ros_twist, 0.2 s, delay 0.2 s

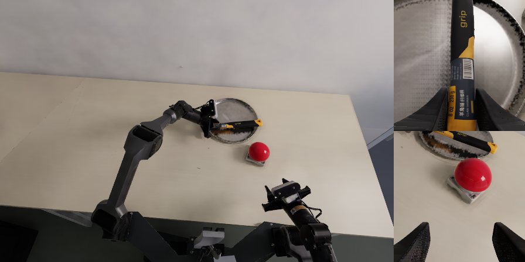R 162 -254 147, 78 22 -59, 40 -90 19, 61. L 468 -42 32, 13 -74 -66, -99 -16 -1, 27. Camera -112 27 959, 50 2 -86, 8 -100 2

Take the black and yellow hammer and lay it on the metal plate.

right_twist: {linear: {x: 0.000, y: 0.000, z: 0.000}, angular: {x: 0.00, y: 0.00, z: 0.00}}
right_gripper: {position: 0.062}
left_twist: {linear: {x: 0.000, y: 0.000, z: 0.008}, angular: {x: 0.00, y: 0.00, z: 0.00}}
left_gripper: {position: 0.040}
